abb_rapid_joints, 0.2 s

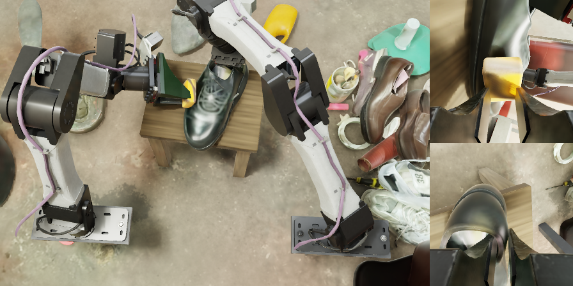R joints 37 143 127 -78 25 52, 379 -48 330, 20 -38 -90, -27 -91 32, 14. L joints -8 114 44 18 66 -37, 298 75 333, 13 -94 -32, -1 -33 94, 30. Camera -115 -15 1292, 30 2 -95, 5 -100 0
T_ROB_R: MoveAbsJ [37.5,142.8,126.9,-78.5,25.2,52.0], vmax, fine, tool0;
T_ROB_R: g_MoveTo 13.6;
T_ROB_L: MoveAbsJ [-7.7,114.3,44.3,17.8,66.0,-37.1], vmax, fine, tool0;
T_ROB_L: g_MoveTo 29.7;

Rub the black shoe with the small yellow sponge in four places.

T_ROB_R: MoveAbsJ [37.7,142.5,126.2,-77.7,24.3,51.1], vmax, fine, tool0;
T_ROB_R: g_MoveTo 0.0;
T_ROB_L: MoveAbsJ [-7.9,122.2,61.5,-1.6,70.2,-27.1], vmax, fine, tool0;
T_ROB_L: g_MoveTo 17.9;
